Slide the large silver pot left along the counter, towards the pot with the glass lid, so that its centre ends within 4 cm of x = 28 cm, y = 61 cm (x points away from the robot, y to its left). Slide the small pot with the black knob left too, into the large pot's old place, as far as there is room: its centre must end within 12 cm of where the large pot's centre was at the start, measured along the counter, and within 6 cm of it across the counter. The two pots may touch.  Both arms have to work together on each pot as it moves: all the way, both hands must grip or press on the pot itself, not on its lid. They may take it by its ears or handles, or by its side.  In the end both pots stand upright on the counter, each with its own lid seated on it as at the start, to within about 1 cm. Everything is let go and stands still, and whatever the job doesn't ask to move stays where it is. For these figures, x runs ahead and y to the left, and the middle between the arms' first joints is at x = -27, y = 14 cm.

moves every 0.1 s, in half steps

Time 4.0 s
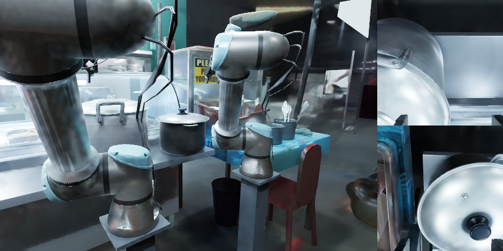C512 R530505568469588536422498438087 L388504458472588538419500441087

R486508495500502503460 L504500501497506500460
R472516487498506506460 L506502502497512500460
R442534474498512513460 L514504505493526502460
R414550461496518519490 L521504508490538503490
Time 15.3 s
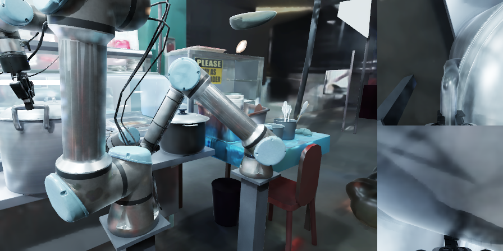C512 R385587500431542559459410515000 L361525430516598506467500595016

R509462492 L454464468499498502524
R525438506 L468436479500498500516
R541424515 L475416484
R537438517 L483428490
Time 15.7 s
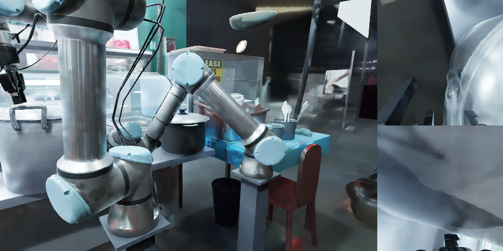C512 R387580500430541558459410515000 L356518428516599506467499594036

R526456512 L487448490
R515474506 L493470492
R506488502 L495486494
R500500500 L500500500
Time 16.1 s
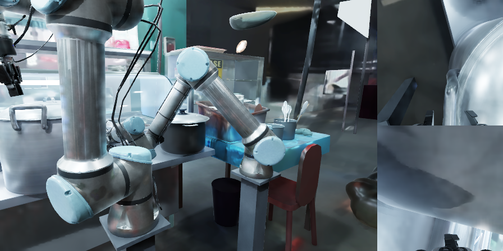C512 R390576501430541558459410515000 L355513427516599506467499594036

R500500500 L500500500
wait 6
R512494507498500499500 L511500508
R528488513495502496500 L521500518
R560476527490504493500 L544500538500506503500
R587464540487506488500 L567500554500510503500
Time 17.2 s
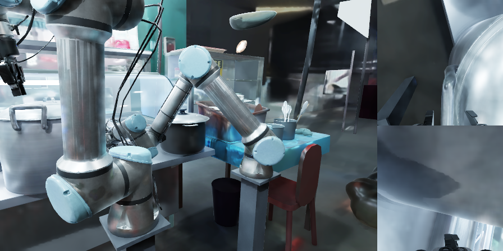C512 R393575502431544558457411516000 L357513429516599506467500594036

R623450556482508484500 L596498579501522506464
R652438568479510482500 L617498597500530507464
R674430577475510479500 L640498614499544512464
R688426582473512480500 L653498626499556514490
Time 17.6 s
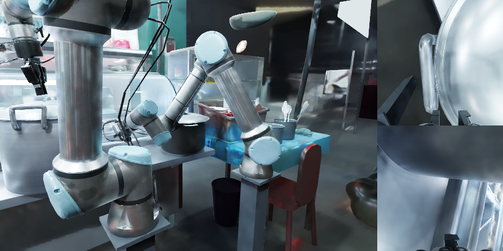C512 R409568510436553556452416525000 L370513441514599504478499598015

R697424584473512480500 L663502633498564516477
R701426585473514480500 L668506637500568517493
R704426584471514481500 L647542621498564516500
R707428584473514483500 L625578607499558514500
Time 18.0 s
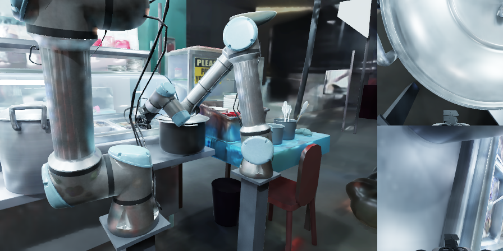C512 R433558521444564552447424537000 L389514457508600500505499600000

R708432582475516484500 L584608575500544510500
R710434583475516484500 L549626549500532507500
R711440582476518485500 L523622527499520504500
R711446582476518485500 L508612513500512503500
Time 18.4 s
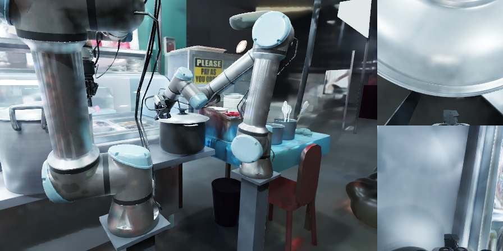C512 R458549532453573549444432548000 L397528464504600499520500598000

R711454582477520488500 L498590506500506503500
R708460582478522489500 L492572504
R693468576480522490500 L485548504
R679476571482520491500 L479532505
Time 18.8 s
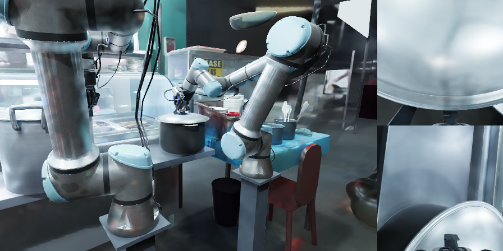C512 R482544542461580545446440559000 L396537465503600499522500598000

R653482559484518491500 L475518504
R632488550486516492500 L472510504
R601492538489512494500 L478506503
R577492530492510497500 L483502502
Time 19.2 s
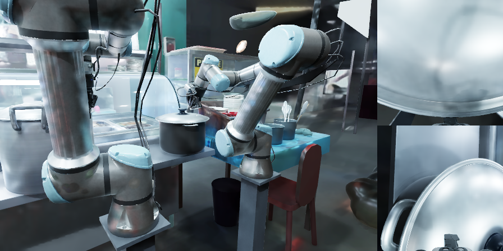C512 R499542549467584543448446566000 L393539466503600499522500598000

R550494520496506499500 L490500503
R529494511 L494498501
R515496506
R508498503
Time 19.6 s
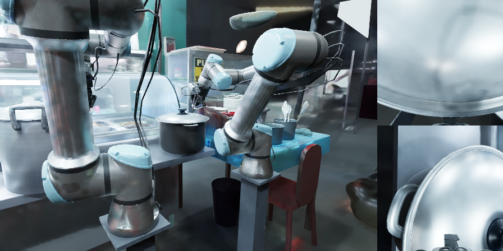C512 R504542551468585542449447568000 L392539466503600499522500598000

R504498501
hold
hold
hold
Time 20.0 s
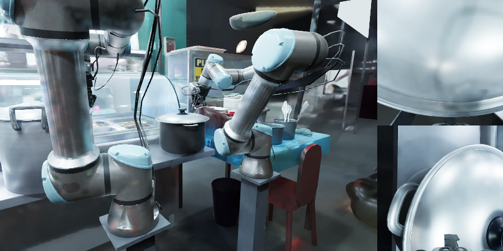C512 R504541551468585542449447568000 L392538466503600499522500597000

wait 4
L507498498
L515492496
R510504500500500497500 L522488497503502492500
R522506501499502494500 L531484498506504485500
R546510502500504490500 L547476500514508471500
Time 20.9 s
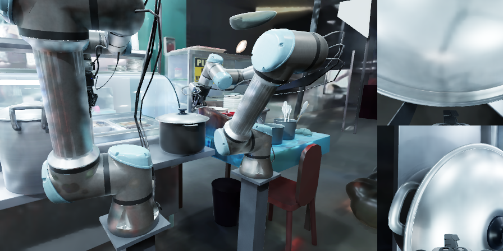C512 R505542551468585542449447568000 L395537465506600500523498597000

R569512501500506487500 L560466502520512460500
R598520503500508483500 L582452506530516443500
R616526504498508479500 L600440507538520431500
R628540508498510476500 L614432510545522419500
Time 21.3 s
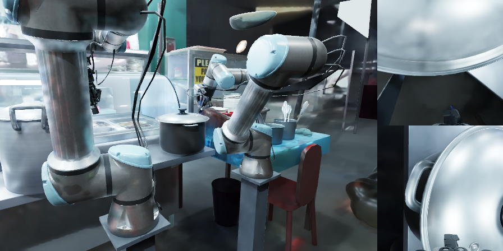C512 R515544551475587543447451569000 L405533466528596509527483595000

R634550510496510475500 L623428509550522413500
R628566515493508475500 L628428513552522409536
R623578522493508475500 L629430514554520408536
R613594529489506477500 L632436516555518409536
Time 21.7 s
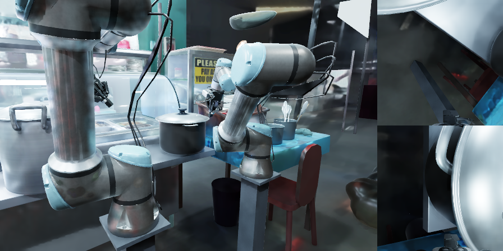C512 R531551553486590542445458572000 L421524467562575523524454586007

R605606536489504477500 L634440517556516407536
R595620546490502480500 L638444525561510408523
R586632552489498482500 L639448531562506409507
R572650564492496484500 L646460548566494414500
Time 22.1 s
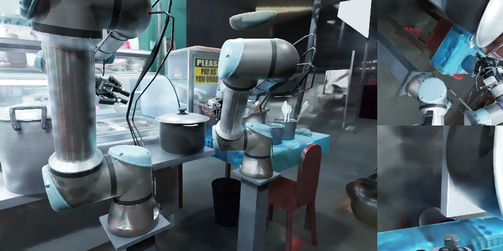C512 R543564559495592538443466574000 L438517469587538532506429570036

R561662572495492486500 L654470564566484417500
R540664584503492490500 L641486572559476434500
R524626565505492494500 L619506571546470455500
R510622570512492497500 L621528582542462467500
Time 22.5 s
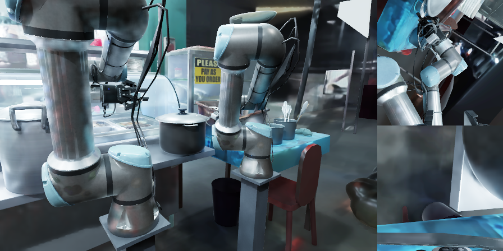C512 R548583568498592538439468573000 L456514477590501543478416549036

R491606576521494505500 L622560598535452486500
R475600584529494511500 L630588614529444501500
R460580590536496522500 L627610621523440519500
R450562590542498531500 L620626624517440535500
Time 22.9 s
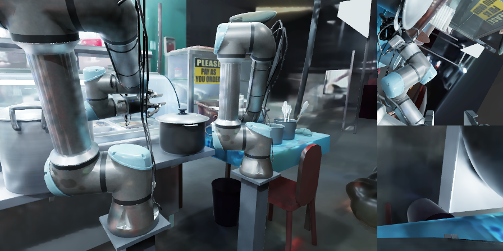C512 R546595579493587548439458567000 L472522490579490560466411531036

R442538584543500542500 L613636623511440546500
R438520581545498551500 L605638623505442554500
R436500572544496558500 L599636618502442558500
R437484565544494565500 L594630612498442560500
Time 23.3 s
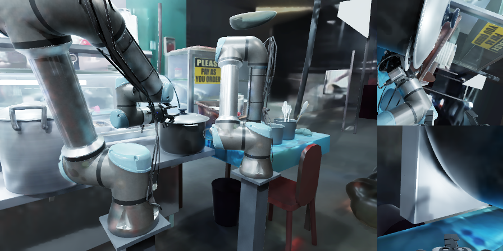C512 R539598589476574563449435557000 L485537506562502578477405521036

R442474552540490567500 L587620602496446559500
R446466539536486566500 L580608590496448556500
R455464527530484560500 L570590574496454549500
R462464517528482553500 L561574562498458543500
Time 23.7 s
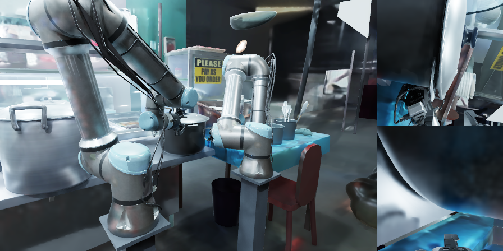C512 R532595595455554571467416543000 L495551518542516589495402520036

R473470510522484541500 L548556546499466534500
R479476505516486532500 L537544535501474526500
R488484503512490521500 L523528522501482518500
R493490502506494512500 L513516512502490511500
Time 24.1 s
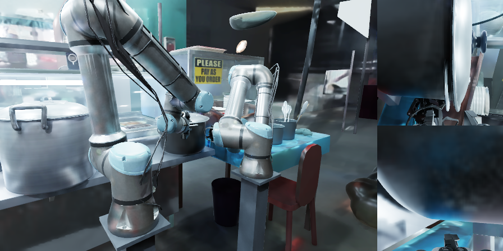C512 R529592596444541572478409535000 L500557522529521594505402520036

R497494500504498508500 L507508508501494506500
L504504505
L502502504
hold
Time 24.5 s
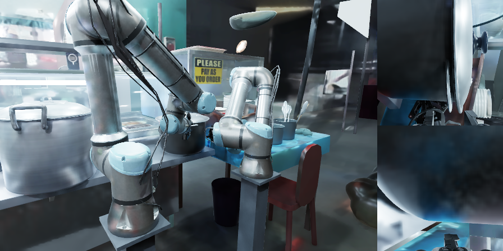C512 R528591596442539572480408534000 L501558523527521594506402520036

hold
hold
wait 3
R498500503 L501502506503500500500
R496500505 L503504512507500498500
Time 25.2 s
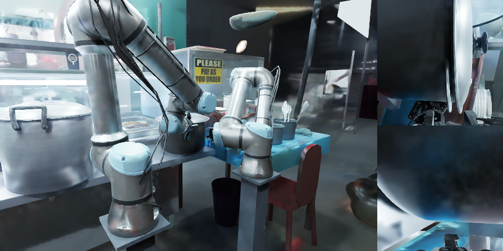C512 R529591596442539572480408534000 L501558523526520594506402520036

R492500507 L506506529515500496500
R488500509 L507510540522500494500
R484500511 L509512552528500493500
R482500511 L509512559532500491500
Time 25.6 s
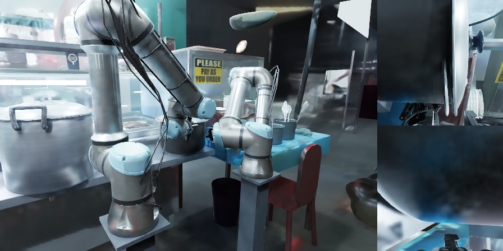C512 R527591597442539572480408534000 L502558528527512596503401511036

R482500511 L509512559528500493500
R480500510 L507510558524500495500
R484498508 L506508549515500496500
R485498506 L505506544508500499500
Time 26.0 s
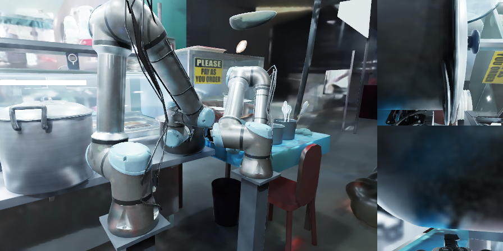C512 R525592598442539572480408534000 L503560535527502596501400501036

R488498506 L505504534506500499491
R490498503 L504502525503500500491
R493498502 L501502518500500500484
R496498502 L500500513500500500484
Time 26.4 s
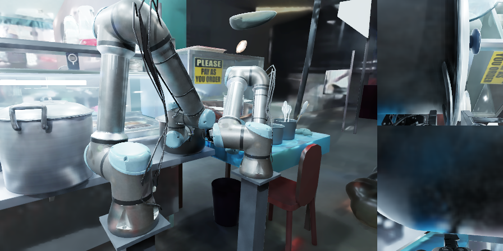C512 R524592598442539572480408534000 L504560538527500596501400500028

R496498502 L500500507500500500471
L499502504500500500473
L500502503500500500478
L499502502500500500480
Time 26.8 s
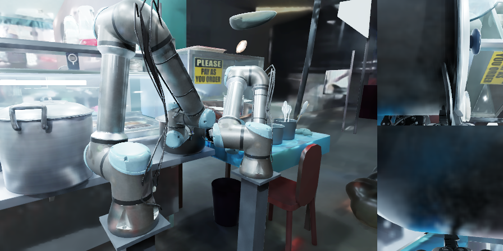C512 R524591599442539572480408534000 L504560539527500596500400500009

L499502502500500500492
L499502502500498500492
L499502502500498500492
R497500498498498499500 L497500498
R492500494 L494500495
R486502489498496499500 L487500490
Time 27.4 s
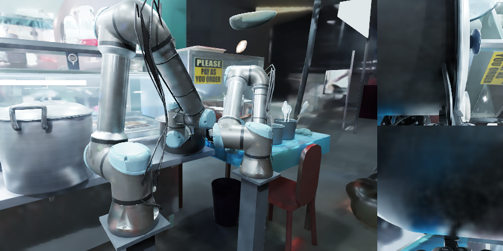C512 R523591599442539572480408534000 L504560539527500596500400500009

R479502485 L481500486
R474502478498494499500 L473500480
R467502473498494499500 L466500475499502502491
R463502470498492499500 L463500473
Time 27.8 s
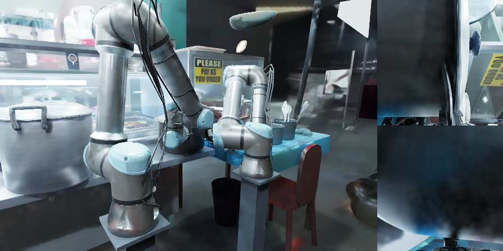C512 R521591597442540571478408534000 L501560537527500596501400500009

R459502467498492499500 L463500470
R458502466498492499500 L463500470
R458502466498492499500 L463500470
R458502466498492499500 L463500470
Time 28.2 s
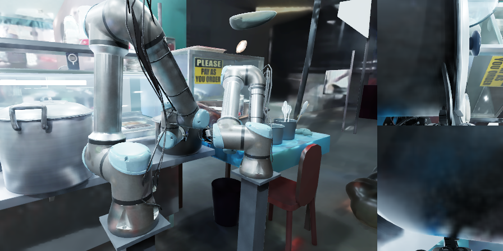C512 R517591594440540569477409533000 L497560534527500596501400500009

R458502466497492498500 L461500469
R458502466497490498500 L461500469500502500492
R458502466497490498500 L461500469
R458500466498490499500 L461500469
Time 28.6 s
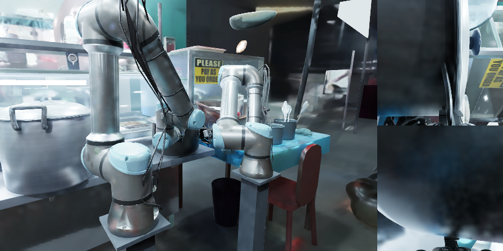C512 R512592590438542567475409533000 L492560530528500596501400500009

R458500466498492499500 L461500469
R458500466498492499500 L461500469
R458500466498492499500 L461500469500502500492
R458502466498492499500 L463500470
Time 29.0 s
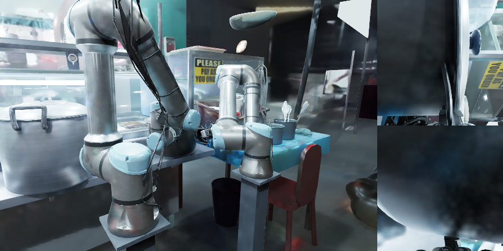C512 R507592587437542565473409533000 L488560527528500596501400500009

R458500466498492499500 L463500470
R458500466497492498500 L463500470
R458500466496492499500 L461500469501502498492
R458500466496492499500 L461500469
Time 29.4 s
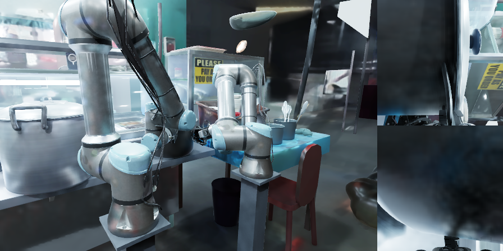C512 R503592583435543563471410532000 L483560523529500596501400500009

R458502466496490499500 L461498469
R458502466498490499500 L461500469
R458502466498490499500 L463500470500502500492
R459502467498492499500 L463500470
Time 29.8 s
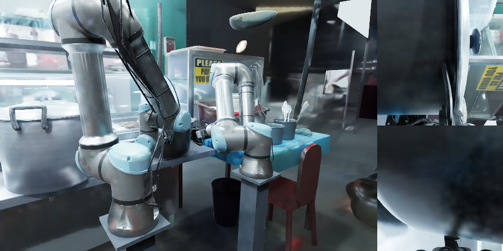C512 R498592580434544560469410532000 L478560520529500596501400500009

R459500467498492499500 L463500470
R458500466498492499500 L463500470
R458500466498492499500 L461500469
R458500466498492499500 L461500469500502500492
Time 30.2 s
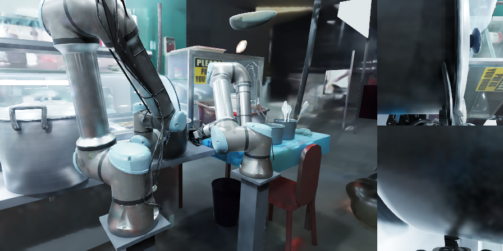C512 R494592576432545558468411532000 L474560517530500595501400500009

R459500467498492499500 L461500469
R459500467497490498500 L463500470
R458500469497490498500 L463498470
R458502469497490498500 L463498470
